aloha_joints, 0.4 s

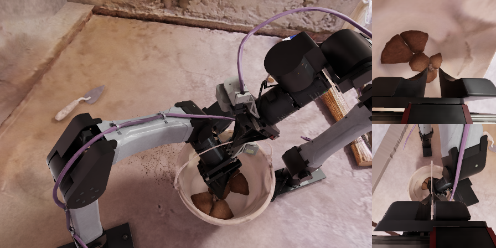R joints 85 60 85 -67 1 -1, 23 -70 321, 7 74 -67, 100 -8 2, 2. L joints -73 104 79 -52 39 14, 8 -52 118, -54 -36 -76, -84 13 53, 31. Camera -210 120 771, 56 -20 -81, -34 -94 0
[-1.270, 1.815, 1.381, -0.900, 0.677, 0.242, 0.36, 1.486, 1.041, 1.490, -1.178, 0.011, -0.024, 0.03]

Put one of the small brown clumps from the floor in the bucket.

[-1.207, 1.762, 1.513, -0.961, 0.691, -0.019, 0.36, 1.496, 1.040, 1.491, -1.187, 0.024, -0.014, 0.00]
